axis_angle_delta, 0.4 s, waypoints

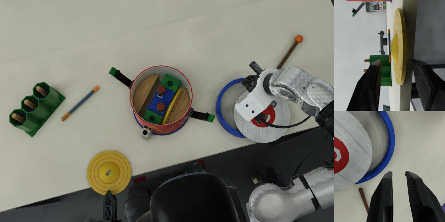R 278 -218 124, 34 22 -91, 74 54 41, 14. L 105 173 7, 98 -20 -6, -6 1 -100, 34. Camera 86 30 932, 21 -5 -98, -24 -97 0

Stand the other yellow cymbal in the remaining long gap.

right position: 0.0 0.0 0.0; rotation: -0.11 0.52 -0.85 0.1; gripper: 1.4
left position: 0.3 0.1 0.1; rotation: -0.19 -0.98 0.08 0.6; gripper: 0.0
